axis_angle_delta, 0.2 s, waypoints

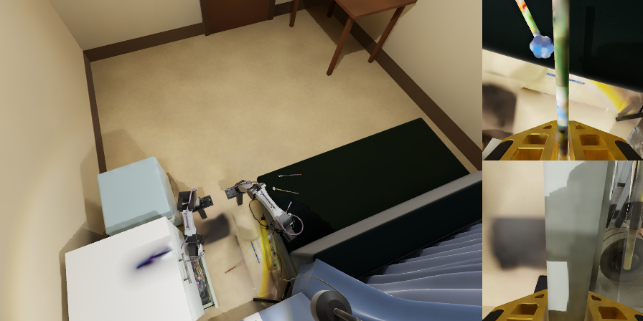R 257 -237 183, -1 3 -100, 1 -100 -3, 19. L 392 275 350, -5 5 -100, 96 27 -3, 4. Camera 609 -64 1914, -43 17 -89, 36 93 0

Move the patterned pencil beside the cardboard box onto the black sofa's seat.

right position: 0.1 -1.3 0.0; rotation: -0.97 0.14 -0.20 1.4; gripper: 0.0
left position: -0.6 3.3 1.4; rotation: 0.06 -0.43 0.90 7.0; gripper: 0.0
